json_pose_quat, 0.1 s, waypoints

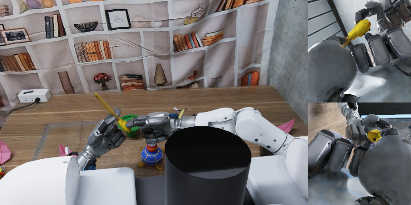R 374 97 306, -28 96 5, -67 -23 70, 22, tips -31 -156 226, -28 -185 226, -7 -148 128, 12 -151 122, 32 -151 116. L 390 127 336, -30 -57 77, 81 -58 -10, 4, tips -35 160 224, -36 172 225, -12 147 136, 10 150 133, 29 151 125. Camera -204 71 813, 80 -8 -59, -10 -99 0
{"right": {"position": [0.374, 0.097, 0.306], "rotation": [0.183, -0.351, 0.591, 0.703], "gripper": 0.022, "thumb": [-0.031, -0.156, 0.226], "index": [-0.028, -0.185, 0.226], "middle": [-0.007, -0.148, 0.128], "ring": [0.012, -0.151, 0.122], "little": [0.032, -0.151, 0.116]}, "left": {"position": [0.390, 0.127, 0.336], "rotation": [0.414, 0.278, 0.198, -0.844], "gripper": 0.004, "thumb": [-0.035, 0.160, 0.224], "index": [-0.036, 0.172, 0.225], "middle": [-0.012, 0.147, 0.136], "ring": [0.010, 0.150, 0.133], "little": [0.029, 0.151, 0.125]}}

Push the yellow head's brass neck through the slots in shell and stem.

{"right": {"position": [0.372, 0.098, 0.305], "rotation": [0.177, -0.349, 0.589, 0.707], "gripper": 0.000}, "left": {"position": [0.390, 0.127, 0.335], "rotation": [0.415, 0.280, 0.199, -0.842], "gripper": 0.024, "thumb": [-0.039, 0.153, 0.229], "index": [-0.039, 0.180, 0.229]}}
